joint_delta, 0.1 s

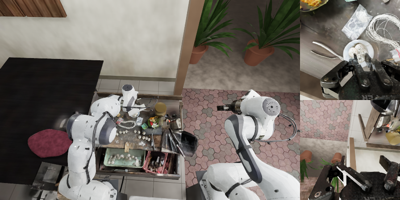R joints -5 -63 -6 -160 -1 126 -11, 349 -429 406, 49 1 -87, 0 100 1, 88. L joints -22 31 1 -113 -2 144 -46, 571 143 43, -1 -1 -100, -39 92 -1, 27. Camera -85 38 1240, 54 -3 -84, -9 -100 -2

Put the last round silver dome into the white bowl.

L505509496514505496523490
